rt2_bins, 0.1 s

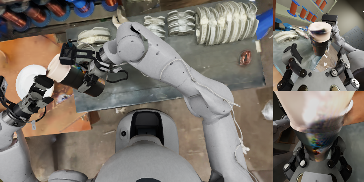R 349 250 332, -44 81 -39, 82 18 -54, 96. L 327 334 381, 67 -74 -2, -56 -52 64, 120. Camera 303 1 836, 1 8 -100, 0 -100 -8

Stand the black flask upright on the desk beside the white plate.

0 128 128 128 128 128 128 138 128 128 128 128 128 128 0
